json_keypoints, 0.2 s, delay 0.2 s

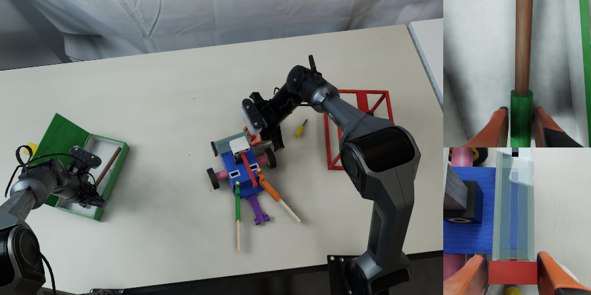R 365 -98 75, -11 50 -86, 97 22 0, 31. L 278 344 30, 10 3 -99, -56 -83 -8, 16. Camera 9 -5 867, 39 -1 -92, -12 -99 -4
{"right": {"points": [378.9, -158.7, 177.5, 340.5, -104.0, 74.6, 390.3, -92.6, 74.8]}, "left": {"points": [266.3, 341.1, 149.6, 268.2, 329.6, 28.9, 288.1, 359.2, 31.7]}}

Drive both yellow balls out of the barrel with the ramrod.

{"right": {"points": [378.9, -158.7, 177.5, 355.7, -100.5, 74.6, 375.2, -96.0, 74.7]}, "left": {"points": [266.6, 339.5, 145.9, 270.9, 334.5, 25.7, 282.1, 351.0, 27.0]}}
